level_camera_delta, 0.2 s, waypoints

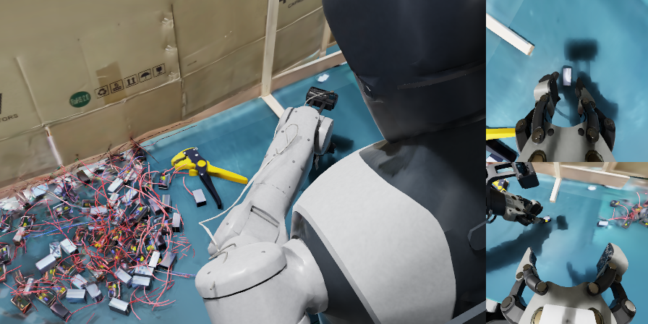R 358 1001 922, -56 60 58, 72 1 69, 121. L 182 1121 946, 22 82 53, 92 0 -39, 28. Camera 1171, 0 78 62, 100 0 0

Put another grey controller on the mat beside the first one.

L486467496501506499501
